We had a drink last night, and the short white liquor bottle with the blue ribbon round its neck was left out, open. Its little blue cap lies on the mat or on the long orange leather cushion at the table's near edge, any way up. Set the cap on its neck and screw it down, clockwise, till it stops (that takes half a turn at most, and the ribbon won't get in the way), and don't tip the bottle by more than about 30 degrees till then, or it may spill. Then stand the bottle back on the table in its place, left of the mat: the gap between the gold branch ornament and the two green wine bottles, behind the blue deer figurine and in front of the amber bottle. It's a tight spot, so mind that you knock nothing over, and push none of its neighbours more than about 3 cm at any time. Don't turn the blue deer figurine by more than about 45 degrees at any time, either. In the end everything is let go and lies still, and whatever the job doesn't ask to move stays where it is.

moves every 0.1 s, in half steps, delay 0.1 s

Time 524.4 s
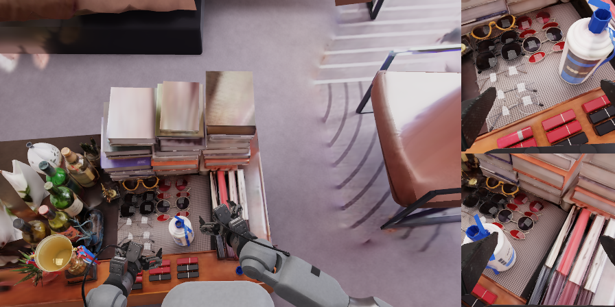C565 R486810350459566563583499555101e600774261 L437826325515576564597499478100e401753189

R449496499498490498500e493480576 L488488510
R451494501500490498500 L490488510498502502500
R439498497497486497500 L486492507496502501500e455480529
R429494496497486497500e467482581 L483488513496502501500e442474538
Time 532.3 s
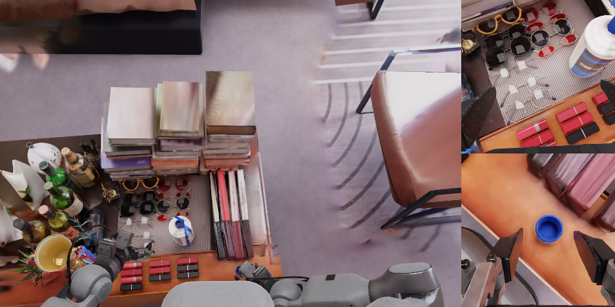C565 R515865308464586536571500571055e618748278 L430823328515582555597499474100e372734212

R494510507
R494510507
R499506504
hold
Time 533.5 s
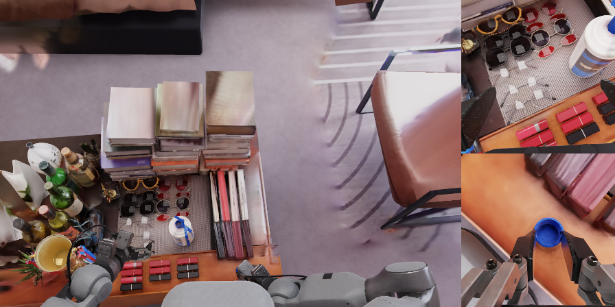C565 R514867309465587535571500571028e617749279 L430823328515582555597499474100e372734212

R498470500
R498440500
R499450504 Le477470528
R497468503496500507490 Le469458538
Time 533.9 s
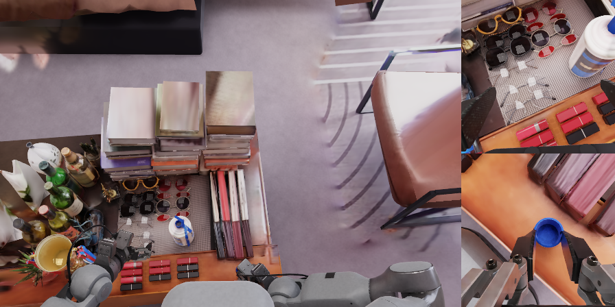C565 R513859309464586535571500571028e619746278 L430822329516581556597499475100e371732212

R502476502491502512490 L501504494
R501458513485506521490 L515500495505504497496
R496444516480506526490 L526494502512508492500e481464520
R496440526479506528490 L545490502518514486488e482460518
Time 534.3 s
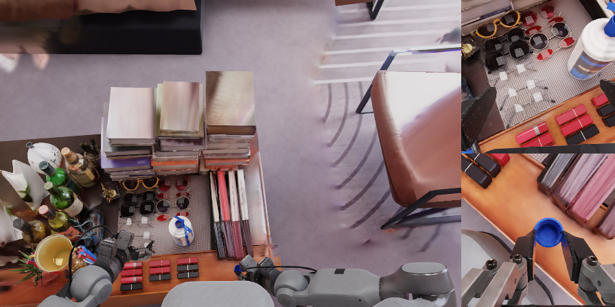C565 R512852308453584526571519568028e624740276 L433821329519578559596498471098e369728215

R493440531481508529490e526466475 L554490498520518482490
R494446536481508529490e519476478 L558492497523518481484
R494452534479508528490 L556490498523518481489
R496456536478508526490 L557490501523518479484
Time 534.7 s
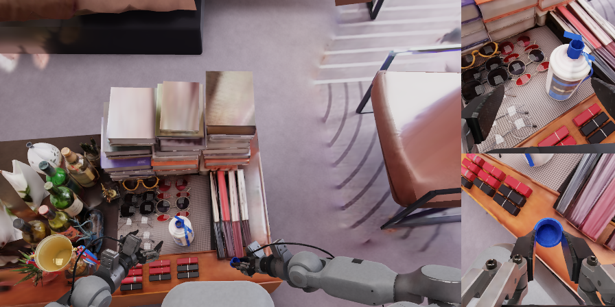C565 R508840313435575515566545560028e628734273 L445818329538564567590492456081e369727214

R495456542480508526490 L556486506525518479489
R494456544480506526490 L554486506525518479485
R495460542480506526490 L554484506525518479490
R492458543480508526490 L552486508525518479485
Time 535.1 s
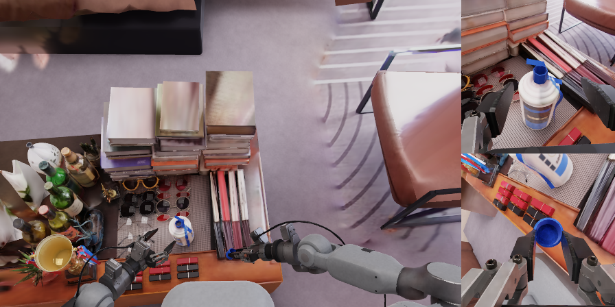C565 R505830319421561507556567548028e628732274 L458815329557544570580489442064e373735213

R489460541477508528490 L551484509525518479489
R489460541477506528490 L549484511525518481489
R490462543480506526490 L549482511527518479494
R488460542480508526490 L547482511527516479500
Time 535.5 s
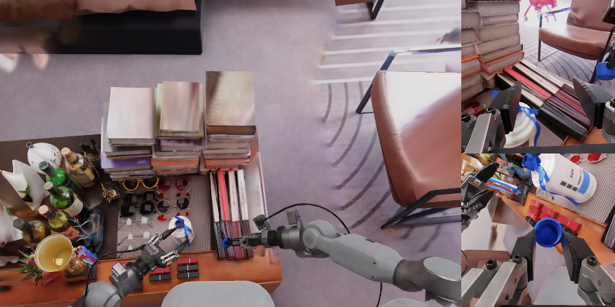C565 R502820326410544501542584534028e626734277 L471812330572522566569490428051e379748214

R487460540477508528490 L545484510525516479500
R490464535480506526490 L541482511523516481500
R493474529483504521490 L530486513520512484500e540554521
R495480523486504515490 L520488513517508487500e538546513
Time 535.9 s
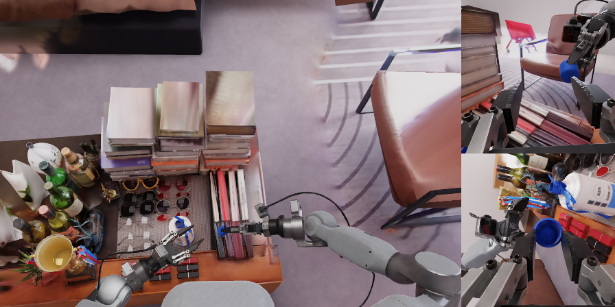C565 R498810333403524500524595518028e623738280 L484809330583501556556494417051e388761218

R497492514492504508490 L501490513512502492500
R498494508492502506490 L493490513510502494500
R498490508492502508490 L498488508510502494500
R497488512494502509490 L500488508510502494500e524522501
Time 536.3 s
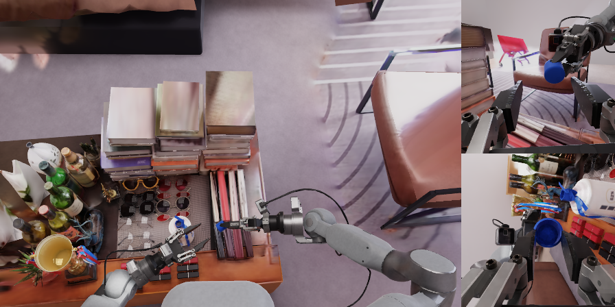C565 R497808335402519500519597514028e622739282 L487808331584495553553496415051e394767219

R498492508494502507490e494494517 L501490504510502494500e529522498
R498494508492502506490e493490521 L493490513508500494500
R499496506493500505490 L492492510507502495500
R499496506495500505490 L494488509510502494500e520516504
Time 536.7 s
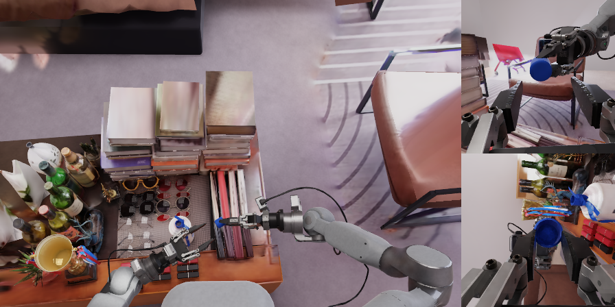C565 R497805337401513500513599509028e620739284 L490807331586489549549498413051e400772220

R499496504 L492490506507500495500e526516496
L483492511505496497500
R502504500e498494508 L478496507
R500504500e498494508 L480496506
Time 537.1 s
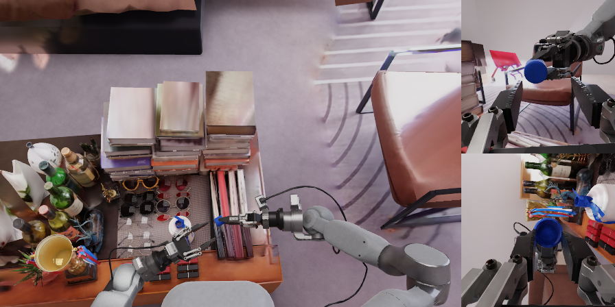C565 R496804337401512500512599508028e620739285 L492807331587487548548499412051e404774220

R500504498 L480494506
L480492506
L487496503
L494498501
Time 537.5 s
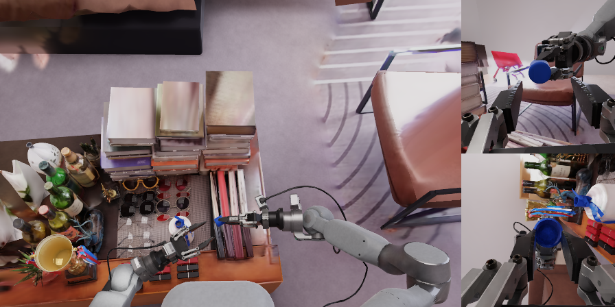C565 R496804337401512500512599508028e620738286 L490806332586486549549500413051e403774220

hold
hold
hold
hold
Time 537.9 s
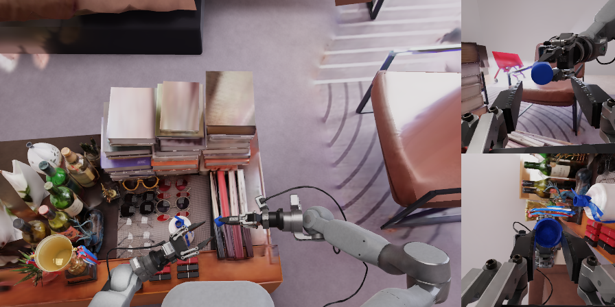C565 R496805337401512500512599508028e620738286 L489806332586486549549500413051e403774220

hold
L508498508
L517494514
L525492518
L523490517e536520496
L521488515e538520494
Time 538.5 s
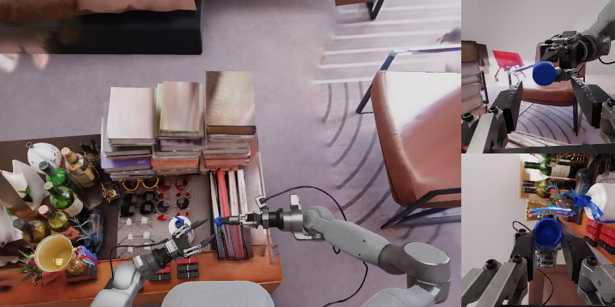C565 R496805337401512500512599508028e620738286 L493806334586487548549499413051e405775221

L513486517
L510490512
L508490510
L510490508e524510495
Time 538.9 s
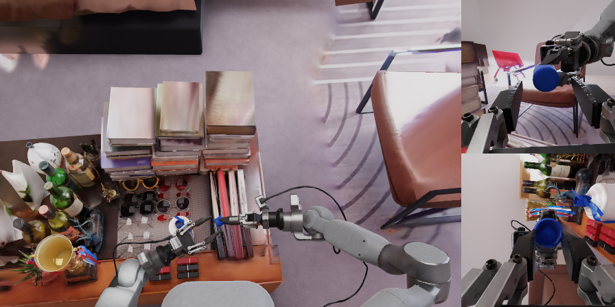C565 R496805337401512500512599508028e620738286 L495805336586486549549499413051e410778221

L514492509e530512494
L510490508
L505492505
L501494504
